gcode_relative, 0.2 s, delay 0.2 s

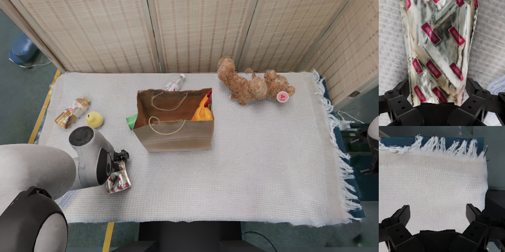R 375 -549 265, 0 0 -100, -100 1 0, 85. L 417 314 14, -2 5 -100, -32 94 5, 85. Camera 215 -15 892, 39 0 -92, -1 -100 0

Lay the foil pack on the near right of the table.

T1 G91 G1 X0.2 Y-0.2 Z-0.3 A0.0 B0.0 C0.0 S84.6
T2 G91 G1 X0.9 Y0.1 Z-2.0 A0.0 B0.0 C0.0 S46.0
